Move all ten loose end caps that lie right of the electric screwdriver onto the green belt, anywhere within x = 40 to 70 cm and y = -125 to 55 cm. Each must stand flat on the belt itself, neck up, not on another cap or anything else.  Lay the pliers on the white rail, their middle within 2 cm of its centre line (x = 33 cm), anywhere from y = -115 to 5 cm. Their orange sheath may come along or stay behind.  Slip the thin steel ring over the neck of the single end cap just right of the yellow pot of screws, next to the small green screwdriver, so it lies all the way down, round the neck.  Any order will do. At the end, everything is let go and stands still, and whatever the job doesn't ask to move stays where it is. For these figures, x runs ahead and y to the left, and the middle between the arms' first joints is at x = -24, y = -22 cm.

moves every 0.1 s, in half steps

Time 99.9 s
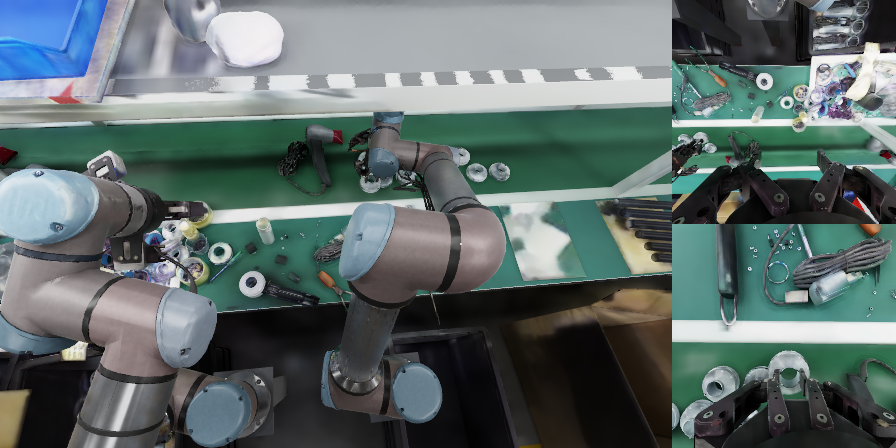C565 R539728398500600500400500491034 L424643320493590544400497490087

R425554585
R451560554
R469560532
R484544518500500500521
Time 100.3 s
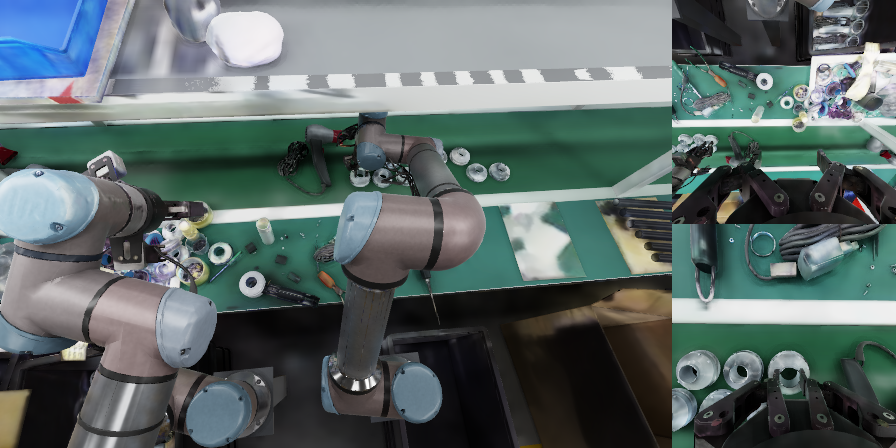C565 R533733406500600500400500491034 L424643320493590544400497490087

R490528510500500500521
R495514507500500500521
R495506504500500500521
R497502502500500500514
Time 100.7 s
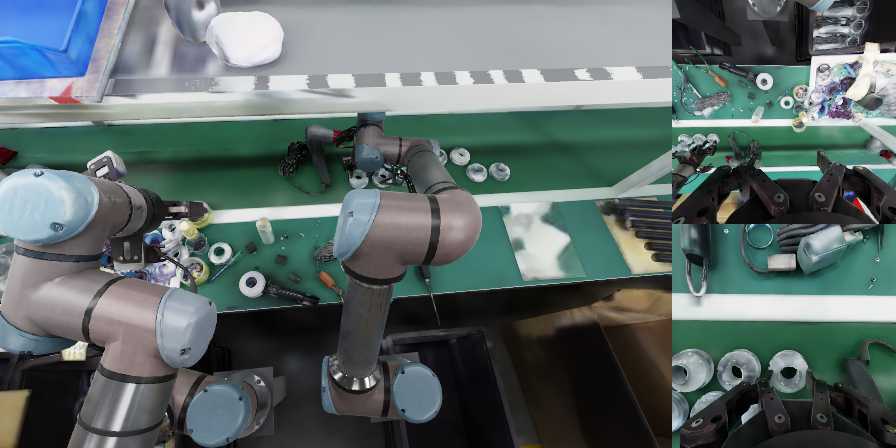C565 R532737407500600500400500491055 L424643320493590544400497490087

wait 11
R502478499
R500456497
R497436474
R491422451
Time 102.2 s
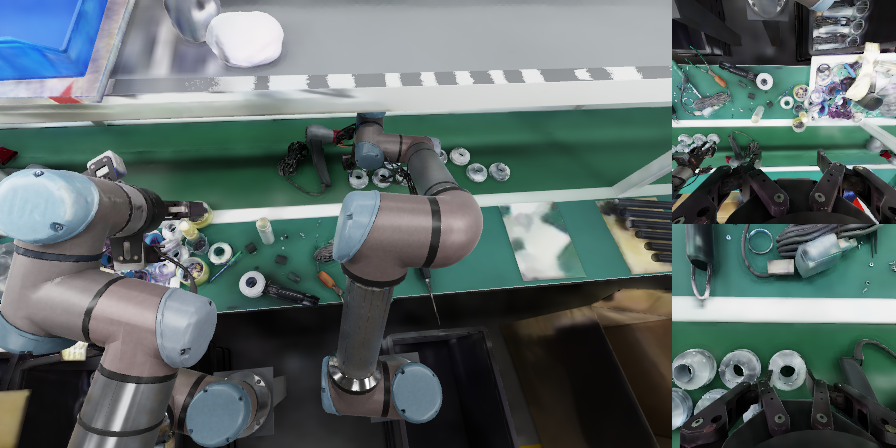C565 R531733406500600500400500491054 L424643320493590544400497490087

R481432400500490500500
R474446355500480500500
R467464317500466500482
R463476297500458500482
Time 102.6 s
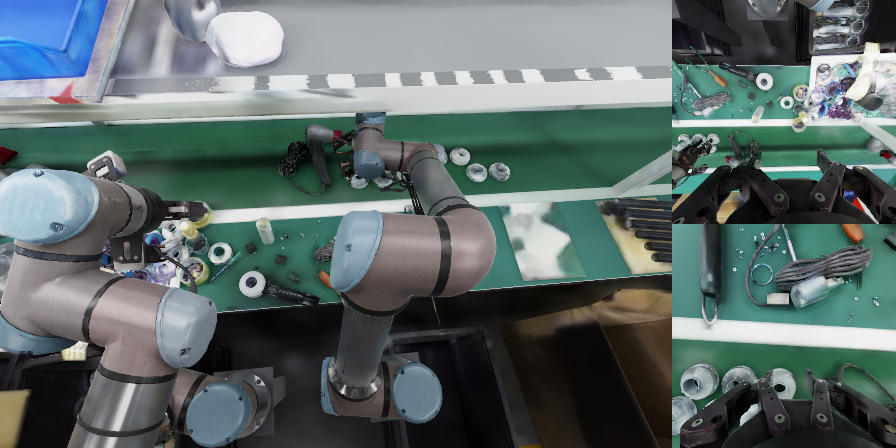C565 R528726391500600499401500484054 L424643320493590544400497490087

R462484282500450500482
R460490276500448500490
R460492273501446502500
R462494272501446502500
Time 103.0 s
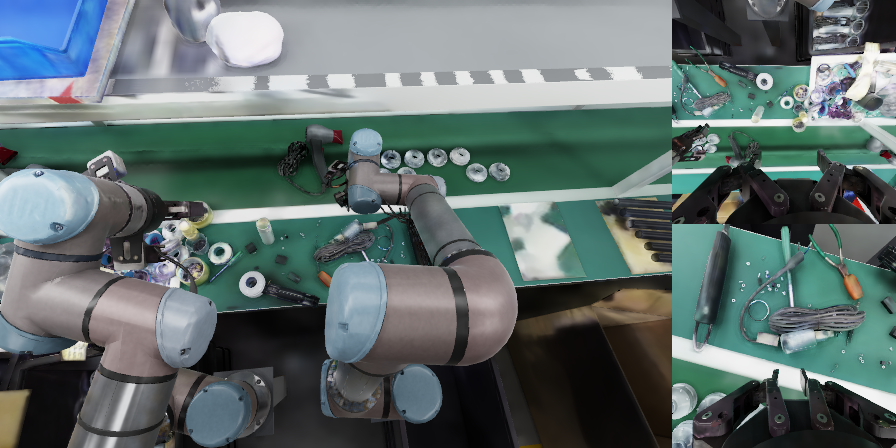C565 R524724365500600499407500464036 L424643320493590544400497490087

R462494272501444502500
R459494272500444500500
R459496272500444500500
R459496272502444499500
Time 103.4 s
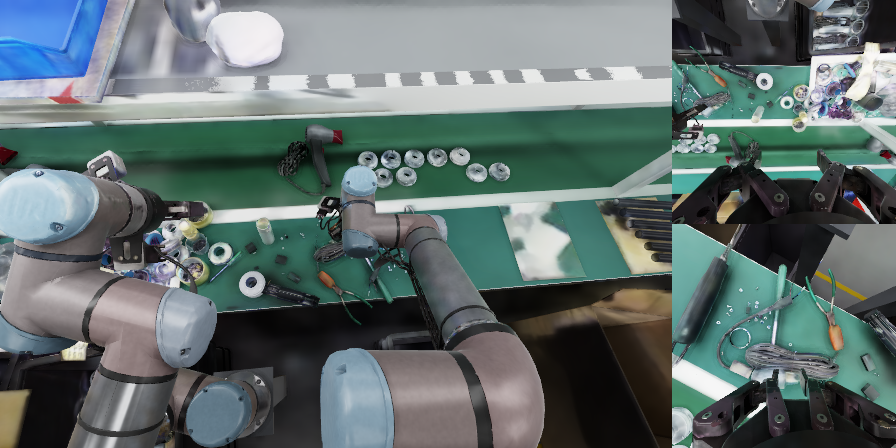C565 R519723337499600500418499443036 L424643320493590544400497490087

R462496282502448499500
R465498293502450499500
R473498328500458500500
R479500361500466500500
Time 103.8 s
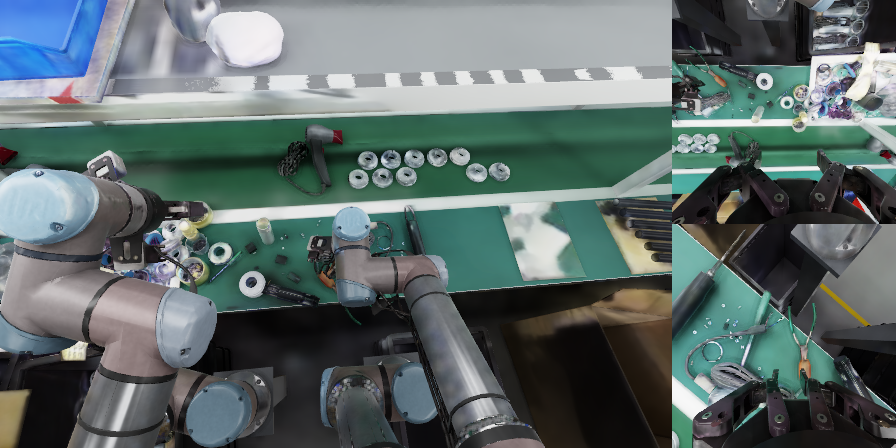C565 R515723315500600500430500429036 L424643320493590544400497490087

R486500406500478500500
R492502442500486500500
R495502468500492500500
R498500484
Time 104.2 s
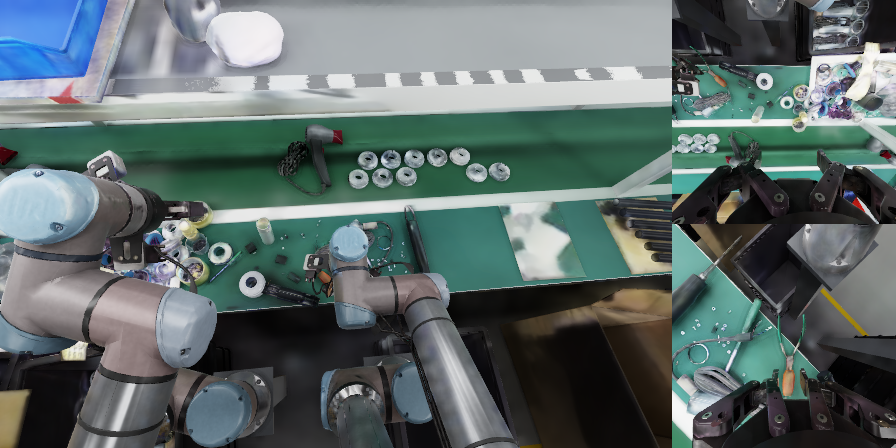C565 R513723304500600500437500423036 L424643320493590544400497490087

R499500493
hold
hold
hold
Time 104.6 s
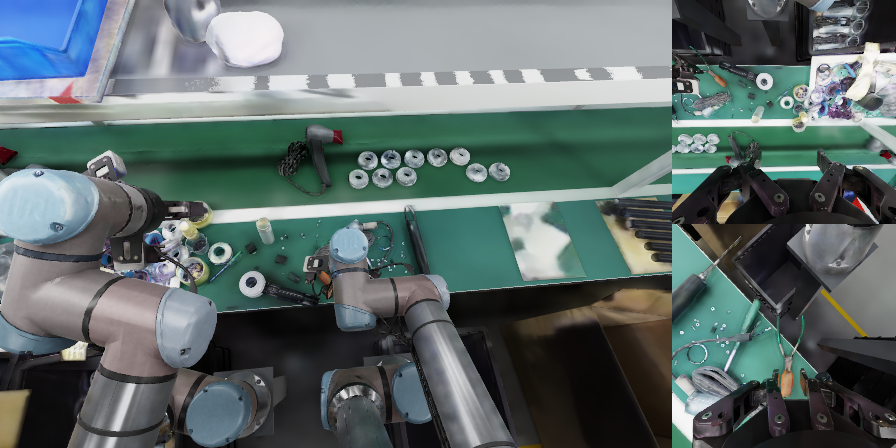C565 R513723303500600500437500422036 L424643320493590544400497490087

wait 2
R500516500
R500532500
R500556500
R500574500
R499580498
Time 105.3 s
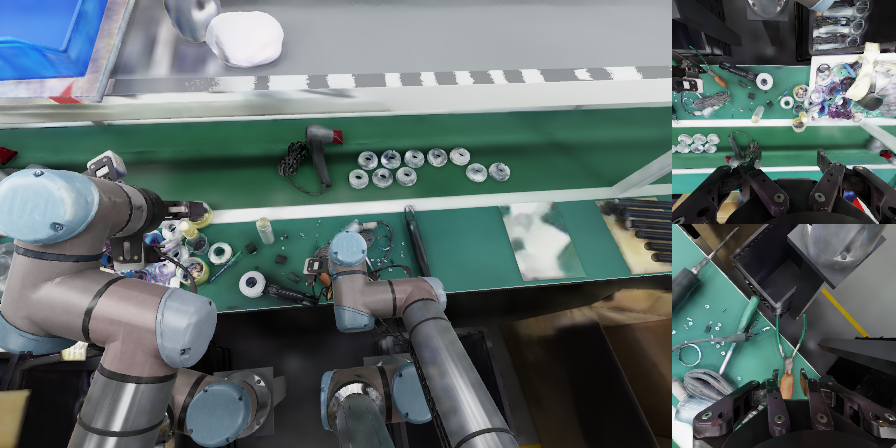C565 R513728303500600500437500422036 L424643320493590544400497490087

R499582498
R499574498
R499566498
R499552498
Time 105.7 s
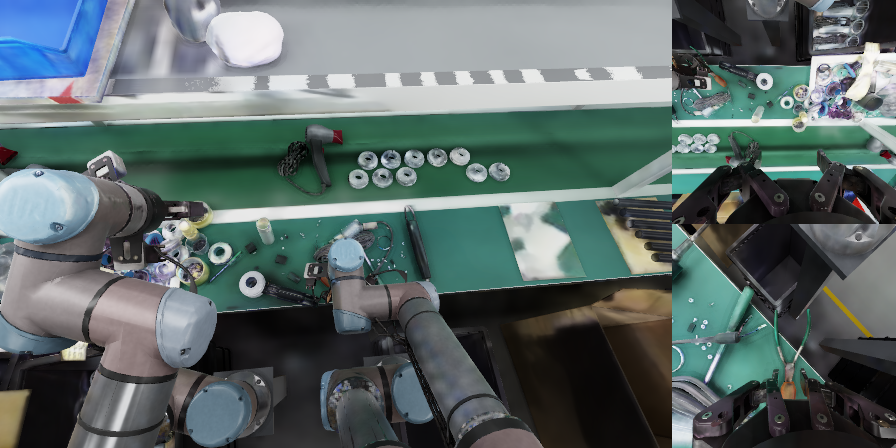C565 R513737303500600500438500422036 L424643320493590544400497490087

R500542500
R500528500
R500520500
R500512500500500500464
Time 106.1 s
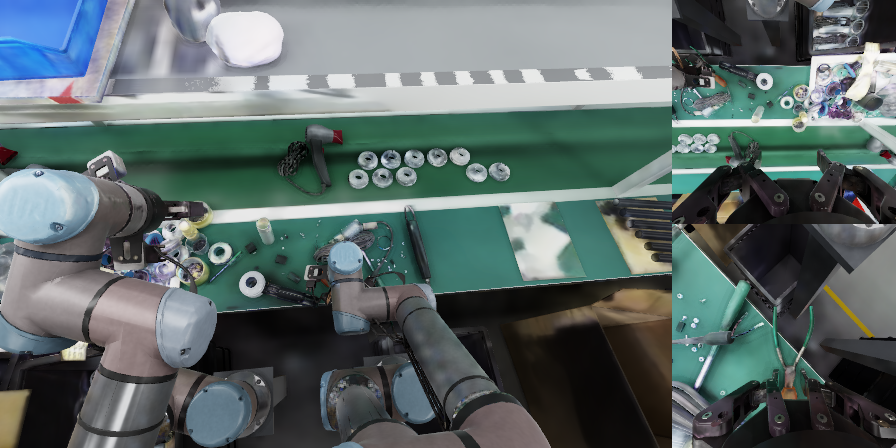C565 R513741303500600500438500422036 L424643320493590544400497490087

R500506500500500500464
R500502500500500500464
hold
R500500500500500500481
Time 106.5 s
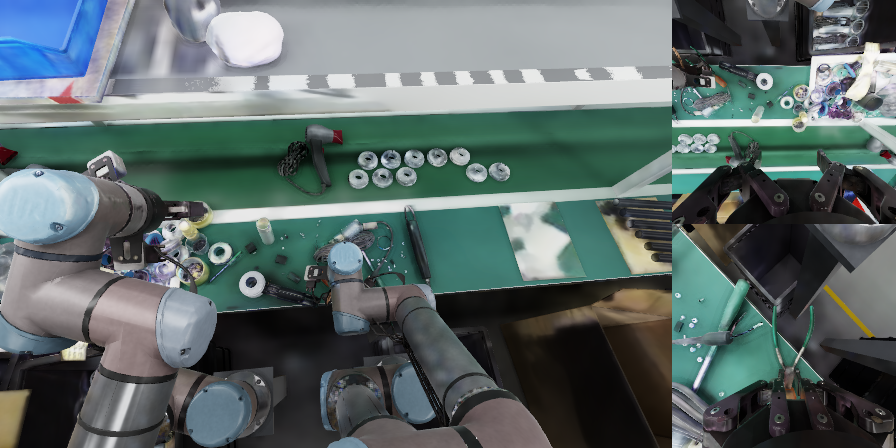C565 R513742303500600500438500422019 L424643320493590544400497490087

R500500500500500500482
R500500500500500500482
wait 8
R500486500
R500472500
R499444506
R499418511
R494408538500492500490
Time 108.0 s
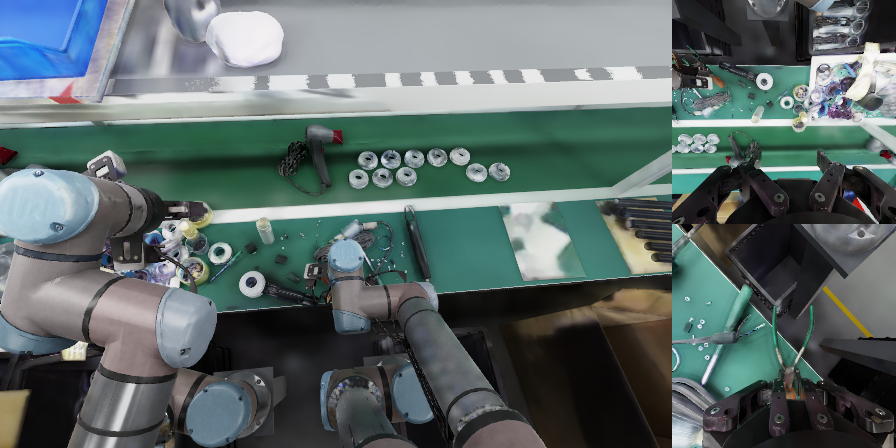C565 R513737303500600500438500422019 L424643320493590544400497490087

R492406560500484500490
R485426606500462500490
R479446644500444500490
R473468675500428500490
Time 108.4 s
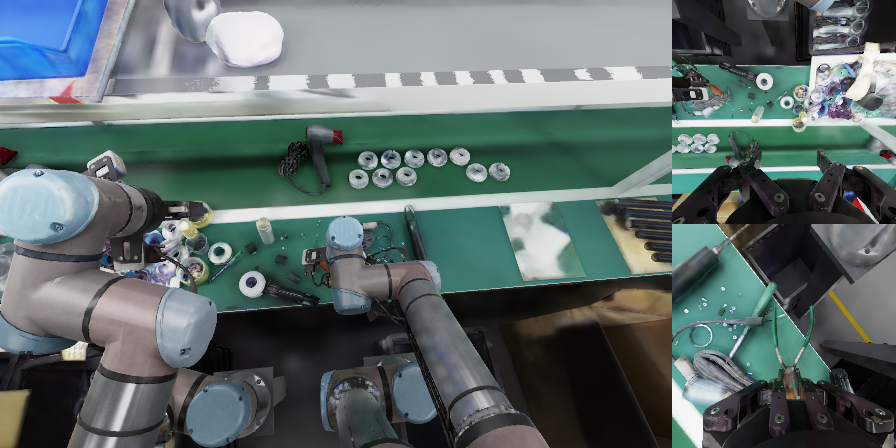C565 R511727314500600500448499414019 L424643320493590544400497490087

R471484695500418500490
R470496706500414500490
R467502713502412499490
R469504711503412500490
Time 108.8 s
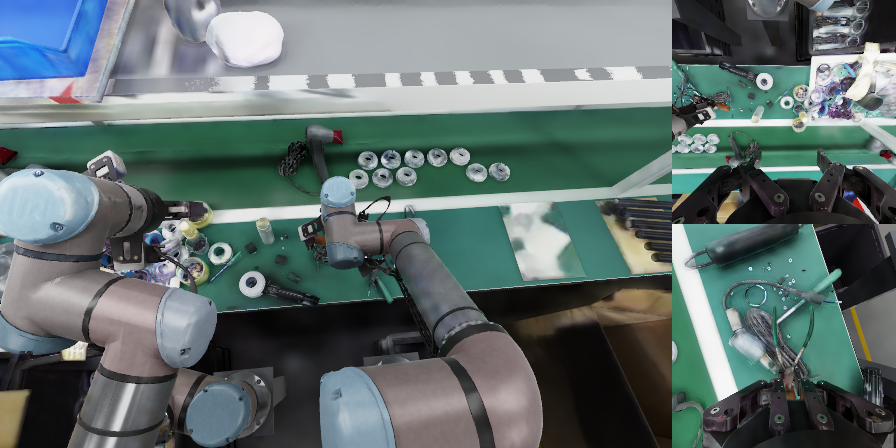C565 R508726338500600499481499402019 L424643320493590544400497490087

R468506707501414502490
R472512693500426500490
R474518679500438500490
R477538648500458500490
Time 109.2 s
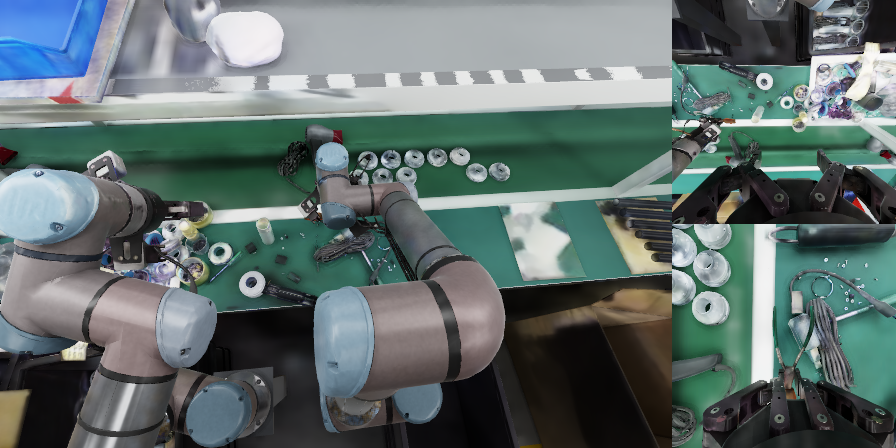C565 R504727361500600500513500401019 L424643320493590544400497490087

R480556623500474500490
R486568585500486500490
R491576556500494500490
R495570532
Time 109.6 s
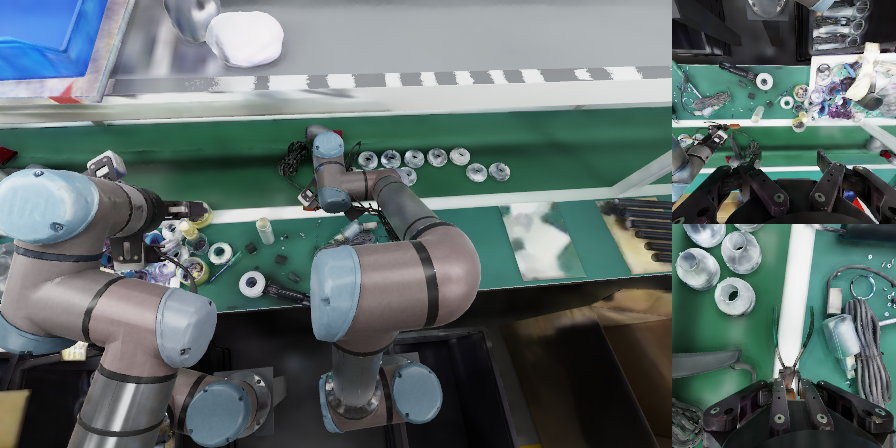C565 R502734373500600500521500402019 L424643320493590544400497490087

R498560517
R499542508500500500518
R499526506500500500518
R500516503500500500518
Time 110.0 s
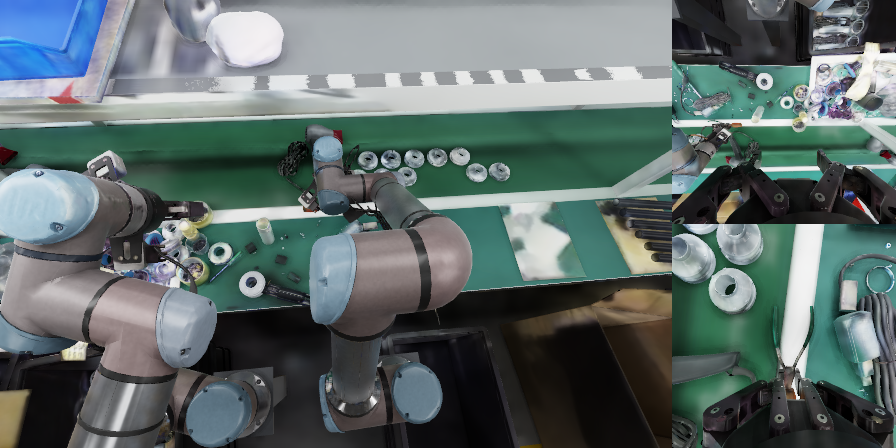C565 R502740375500600500521500402023 L424643320493590544400497490087

R500508500500500500518
R500506500500500500509
hold
hold
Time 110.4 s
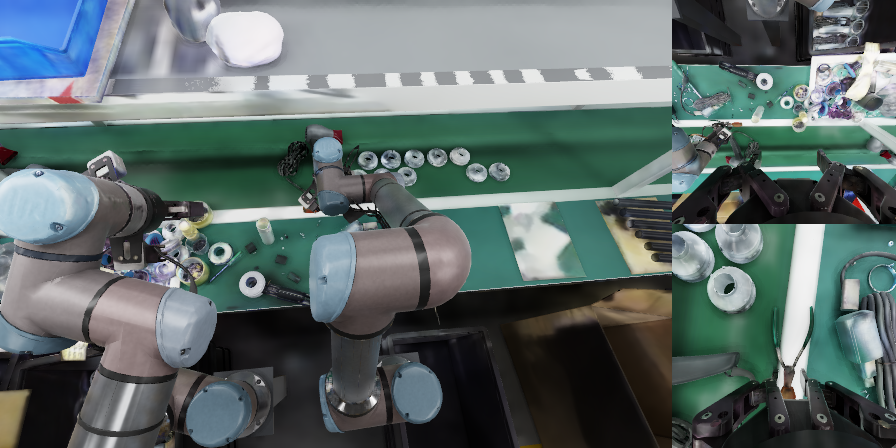C565 R502741375500600500521500402037 L424643320493590544400497490087

hold
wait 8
R500478500
R500456500
R511428494500502500500
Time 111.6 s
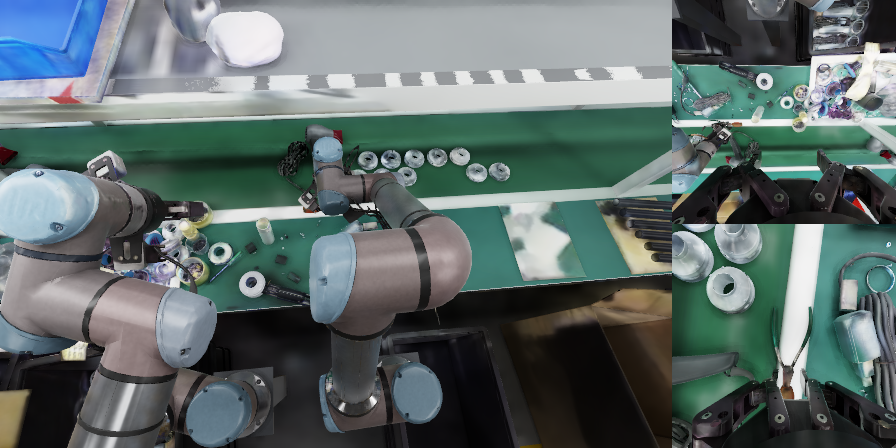C565 R502739374500600499521499402037 L424643320493590544400497490087

R524404488503506500500
R559406465502516499524
R593414444502526499524
R627436419500534500524
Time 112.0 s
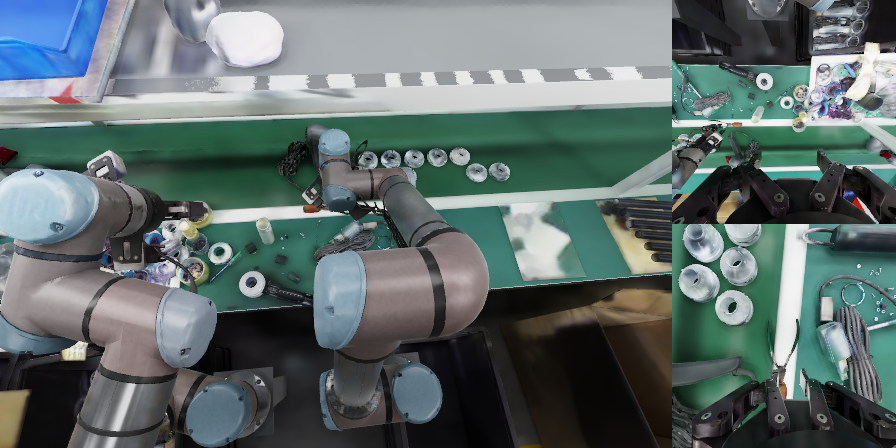C565 R508728371500600500516500401045 L424643320493590544400497490087

R655456402500540500523
R670470393500544500507
R678478386500546500500
R670482390500546500500
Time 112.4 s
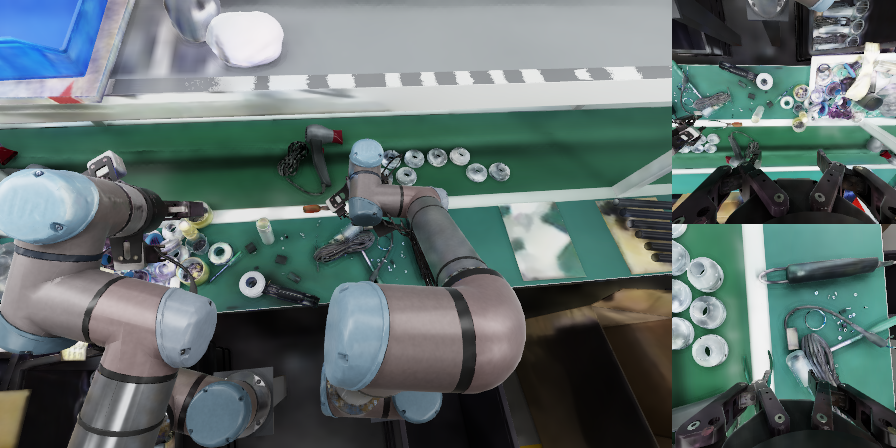C565 R528724359500600499499499400061 L424643320493590544400497490087

R661486394500544500500
R634488411500536500500
R609492428500528500500
R572494453500520500500
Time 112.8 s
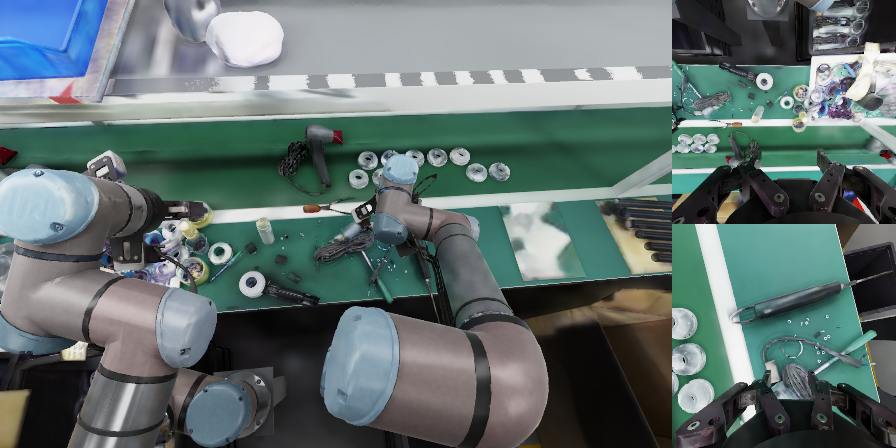C565 R545722348500600499483499401061 L424643320493590544400497490087

R543496471500512500500
R523498484500506500500
R512498493
R506498495
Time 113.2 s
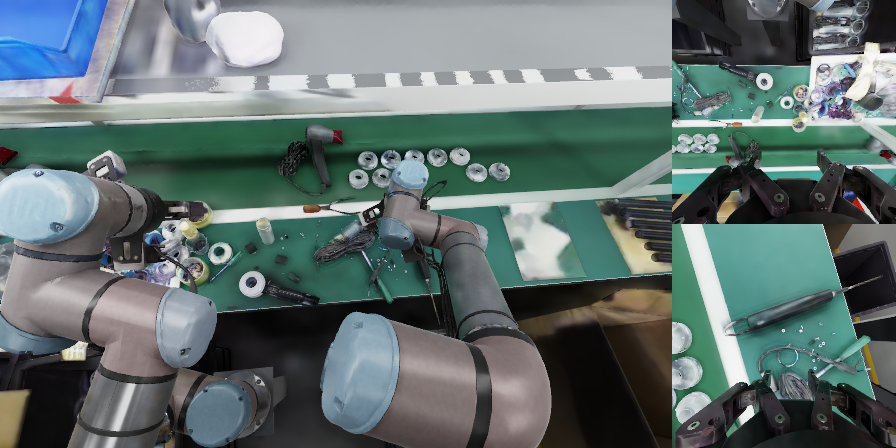C565 R549722345500600499479499402061 L424643320493590544400497490087

hold
hold
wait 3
R501520502
R506538501
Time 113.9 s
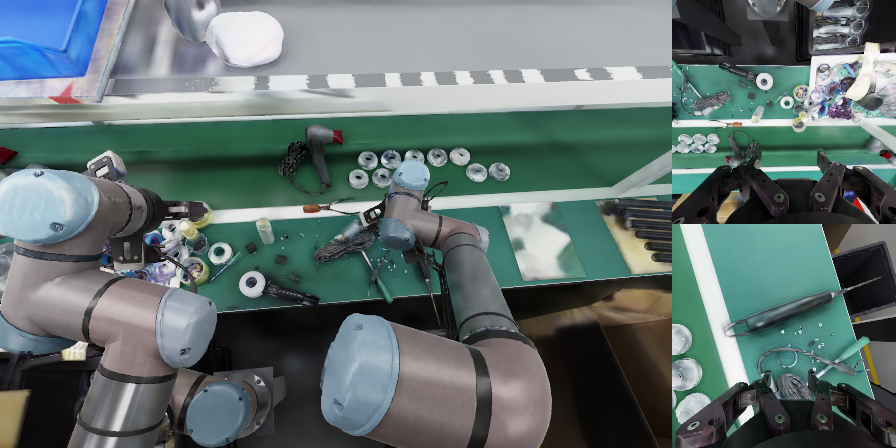C565 R549722345500600499479499402061 L424643320493590544400497490087

R509564498
R510582497
R510590497
R508590497
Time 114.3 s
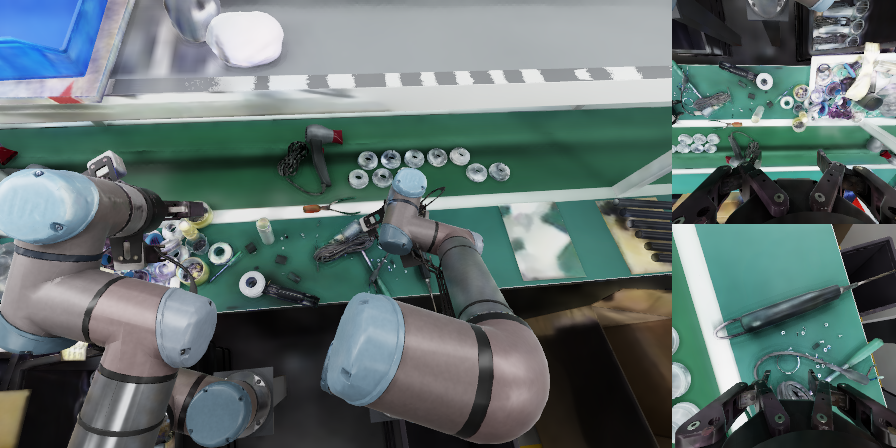C565 R550731344500600499479499402061 L424643320493590544400497490087

R506582498
R503574498
R502560499
R502548499
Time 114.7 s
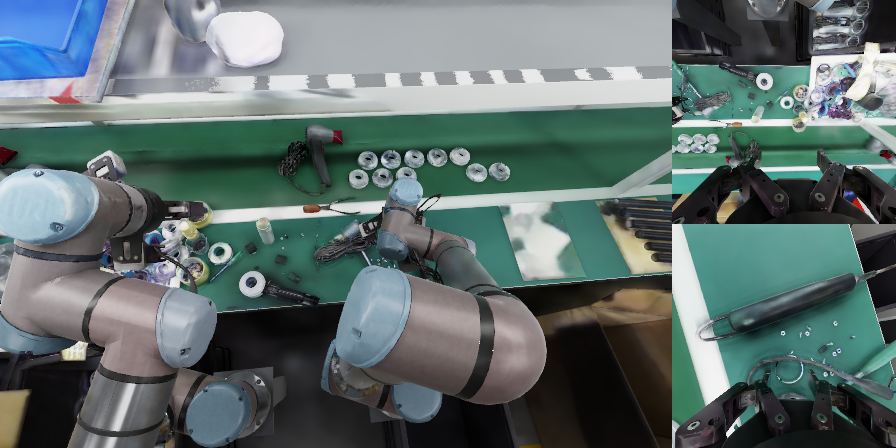C565 R550740344500600500479499402061 L424643320493590544400497490087

R500534500
R500522500
R500514500500500500460
R500508500500500500460
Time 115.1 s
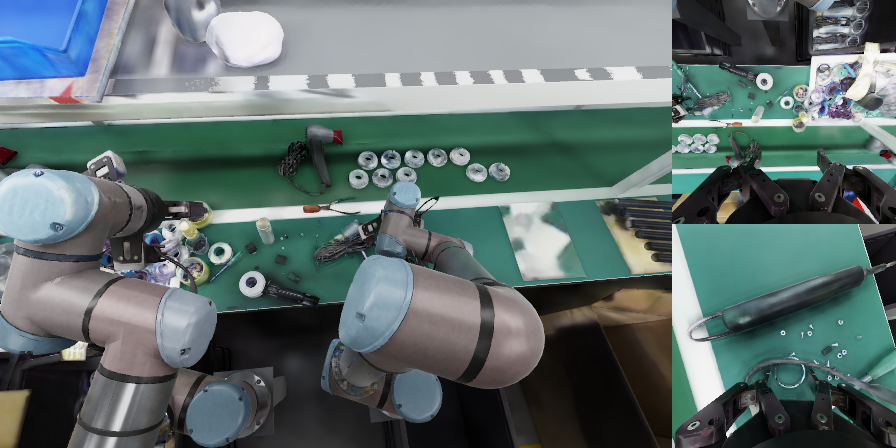C565 R550743344500600500479500402060 L424643320493590544400497490087

R500504500500500500460
hold
R500502500500500500460
R500500500500500500460
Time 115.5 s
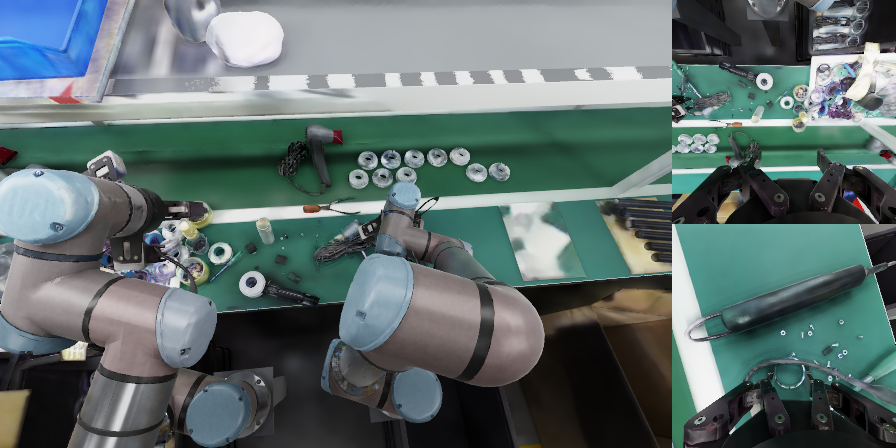C565 R550743344500600500479500402050 L424643320493590544400497490087

R500500500500500500460
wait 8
R500492500 L487500500
R500486500 L475500497
R498486504 L447500494
R496486508 L423500493
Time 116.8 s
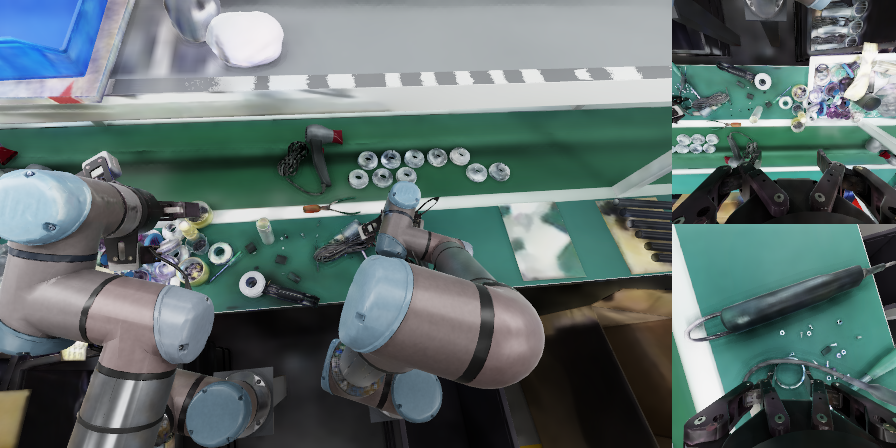C565 R550743344500600499479499402050 L421643319493590544400497490087

R492488516 L399500491
R489492522 L382498489
R489492519 L370498488
R491492515 L363498489
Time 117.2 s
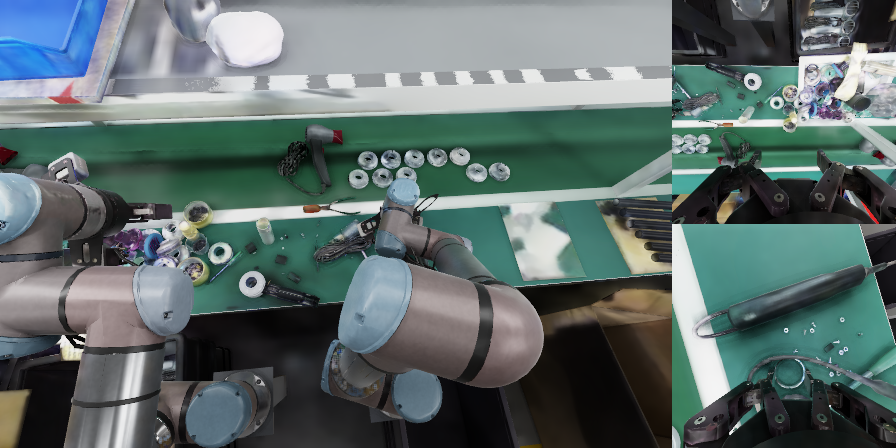C565 R550742346500600499479499402050 L410644318493590544400497490087

R493476511 L359498487
R495462507 L358498488
R490430503 L362498487
R481404502 L368498488
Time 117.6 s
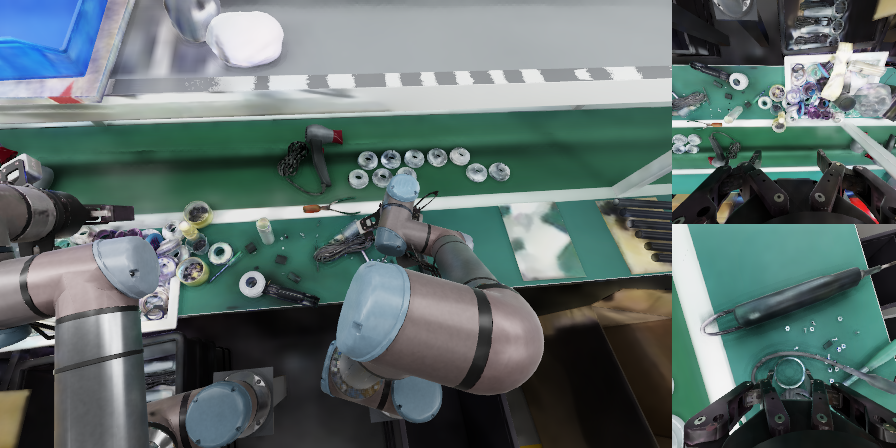C565 R549739347500600499479499402050 L393643317493590544400497490087

R443386496 L389498489
R409376491 L409500491
R365382485503502500490 L438500493
R333390480 L461500496
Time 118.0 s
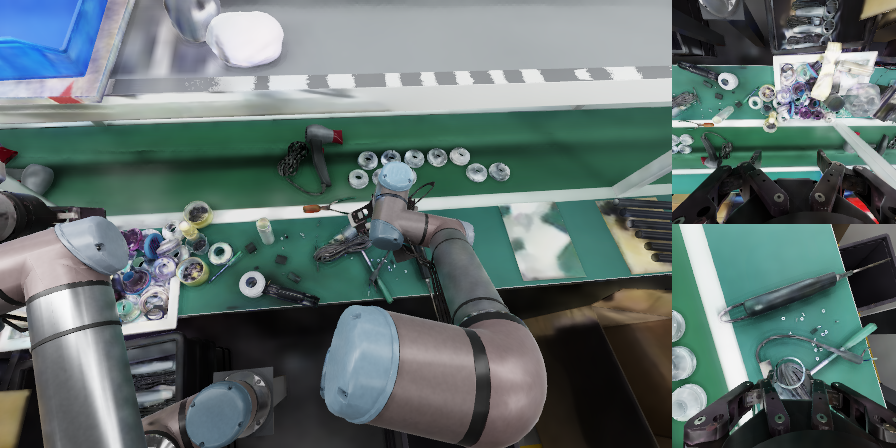C565 R541726346500600499479499402050 L381644316493590544400497490087

R309400476 L479498499
R295408474 L489498499
R287418473500502500490 L494498499
R284424473
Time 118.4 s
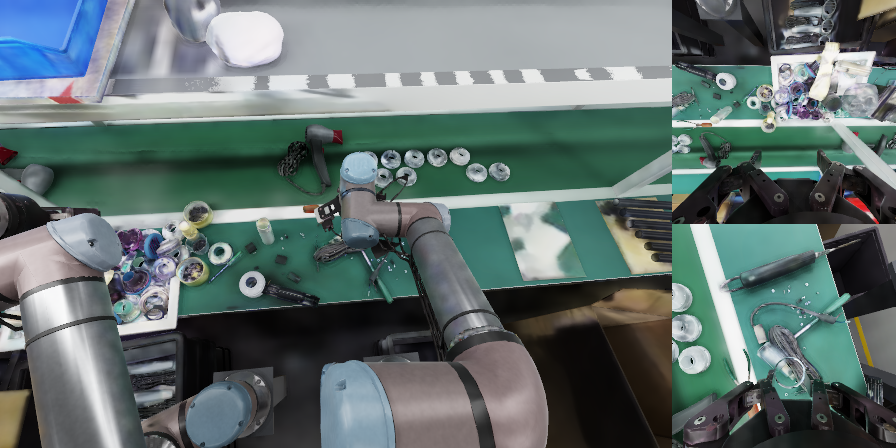C565 R515714343500600500478500402050 L378644315493590544400497490087

R280438471500504500490
R277452470
R274468470
R273478469
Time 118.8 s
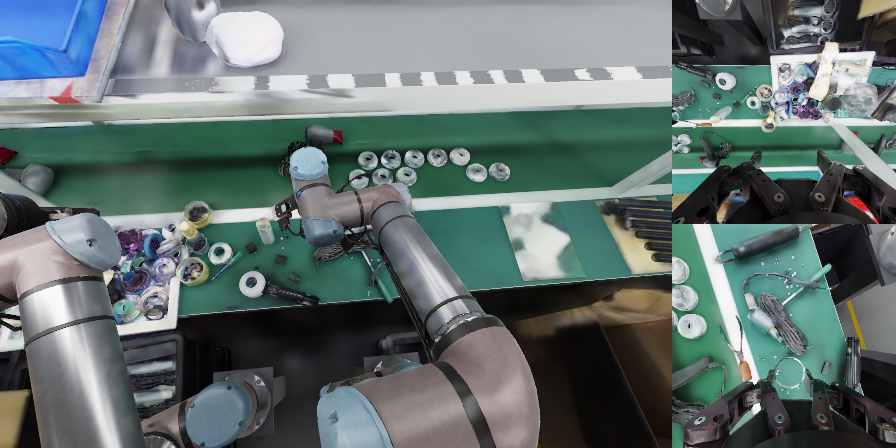C565 R489708340500600500477500403050 L378643315493590544400497490087

R271486470500504500490
R270492468
R270494468
R270496468
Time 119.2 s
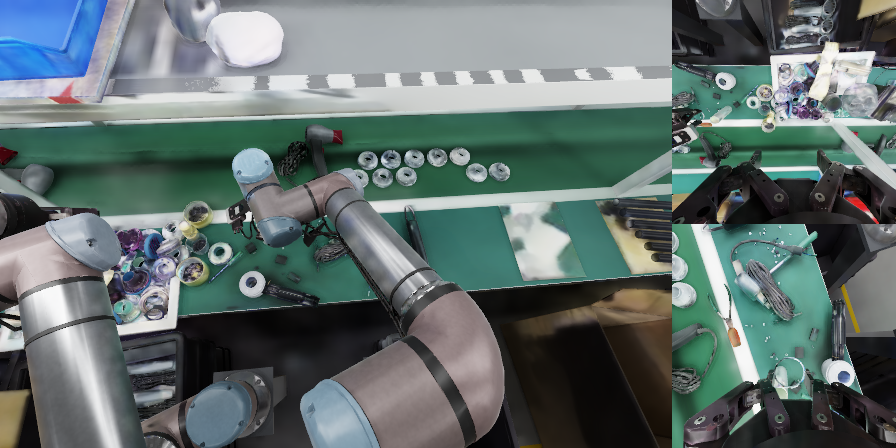C565 R465707338500600500476500403050 L378643315493590544400497490087

R270498468
R270500468500502500490
R287520470
R304538472
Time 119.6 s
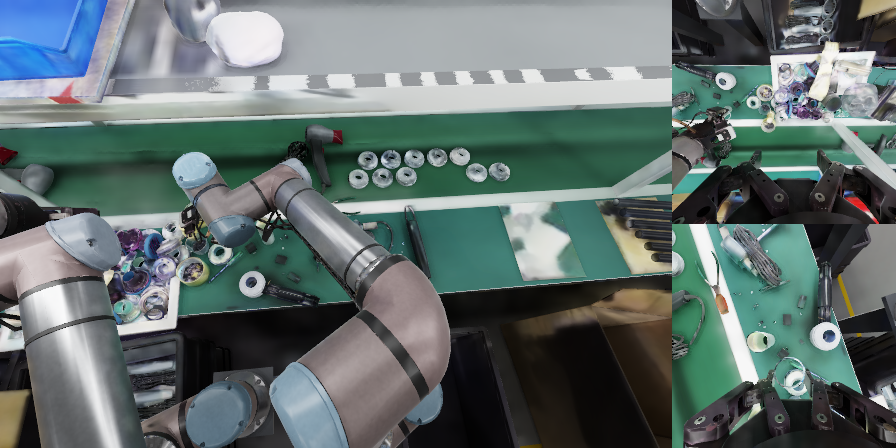C565 R435708334500600500475500403050 L378643315493590544400497490087

R343576477
R378608482
R419624488
R450632491
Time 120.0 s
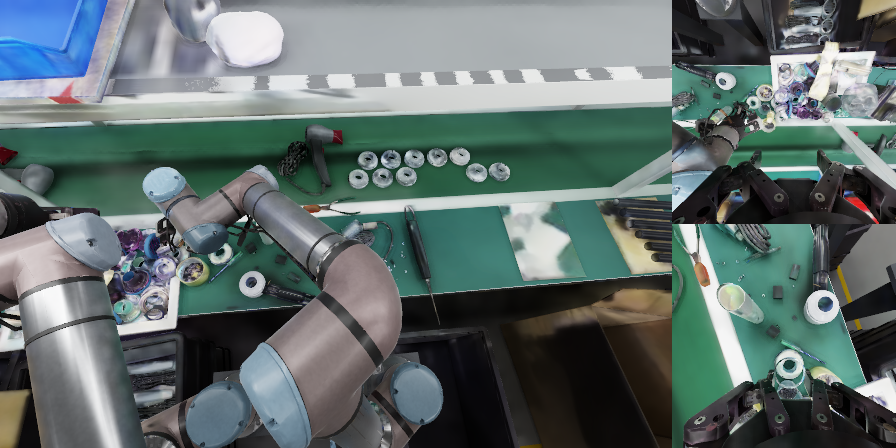C565 R419719332501600500475500403050 L378643315493590544400497490087

R472614494
R486598496
R495566497
R498540497
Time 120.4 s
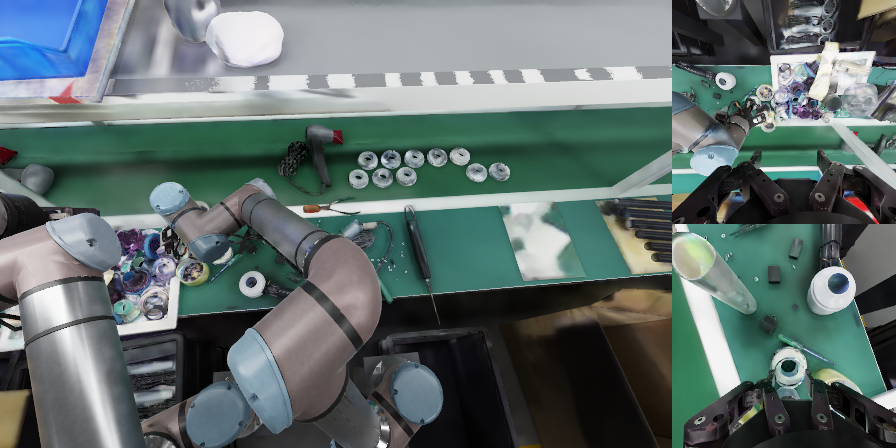C565 R417731332500600500475500403050 L378643315493590544400497490087

R498522497
R499510498
R499504498
hold
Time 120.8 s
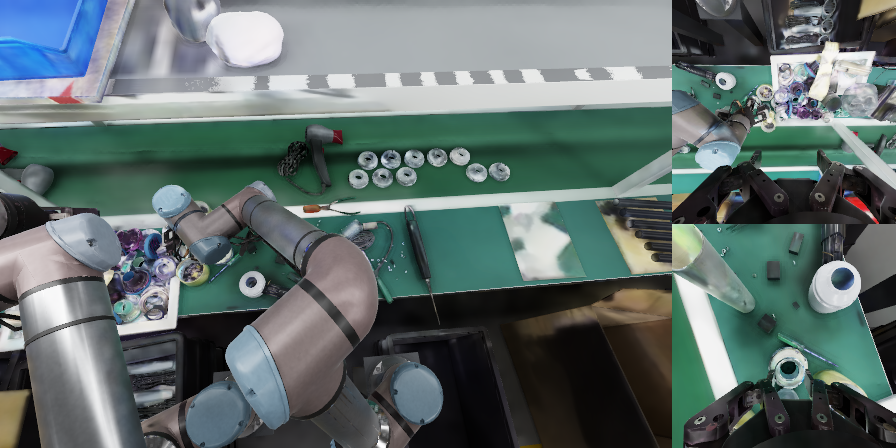C565 R417734332500600500475500403050 L378643315493590544400497490087

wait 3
R498502501
R497506502
R497510502
R498514504
R498514504
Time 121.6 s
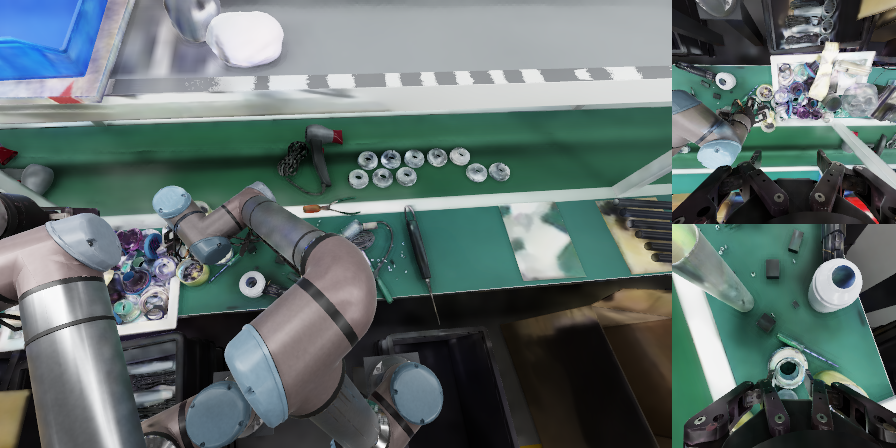C565 R416735331501600500475500403050 L378643315493590544400497490087

R500516503
R500516503
R501518502
R501514502
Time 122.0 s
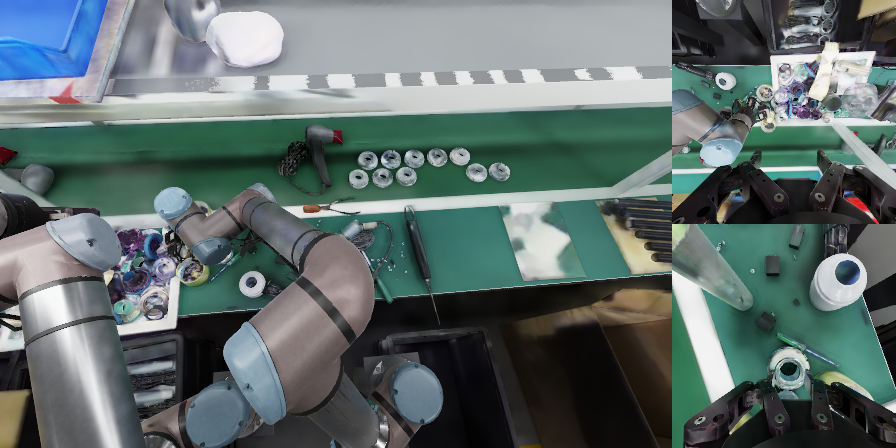C565 R416736332500600500475500403050 L378643315493590544400497490087

R501510502
R501506502
hold
hold
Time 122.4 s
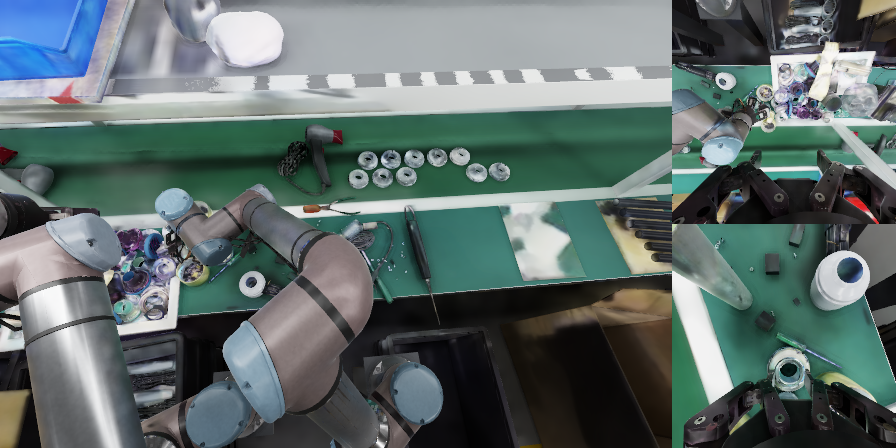C565 R416737332500600500475500403050 L378643315493590544400497490087

hold
hold
hold
R500498500500500500514
R500498500500500500513
